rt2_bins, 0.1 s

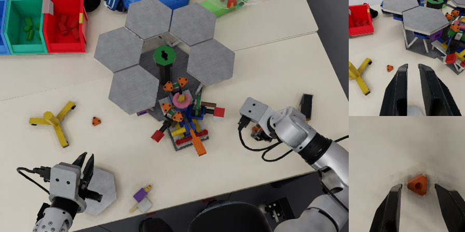R 283 -201 28, 19 17 -97, 69 -72 1, 36. L 261 214 208, 83 -41 -38, -45 -89 -1, 12. Camera 83 70 929, 30 -7 -95, -22 -98 0

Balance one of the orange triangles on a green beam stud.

0 128 128 126 128 128 128 141 128 128 128 128 128 128 222
